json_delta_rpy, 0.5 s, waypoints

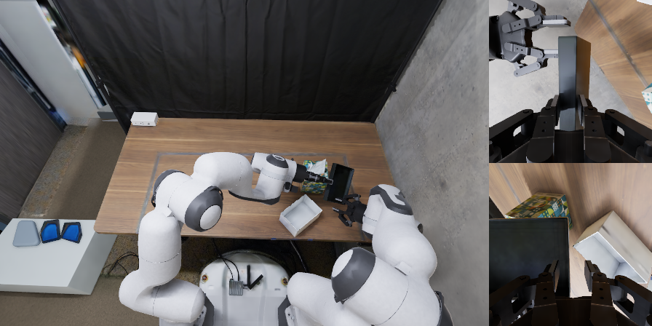R 378 -379 195, 60 48 -64, -79 27 -55, 32. L 463 -329 247, -9 -95 -29, 59 18 -78, 22. Camera -128 -2 1236, 56 1 -83, 2 -100 0

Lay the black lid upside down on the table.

{"right": {"position": {"x": 9.7, "y": -2.0, "z": -10.3}, "rotation": {"roll": -2.0, "pitch": 0.3, "yaw": 0.8}}, "left": {"position": {"x": -0.3, "y": -0.7, "z": -0.7}, "rotation": {"roll": -0.1, "pitch": -0.1, "yaw": -0.4}, "grip": 0.00}}
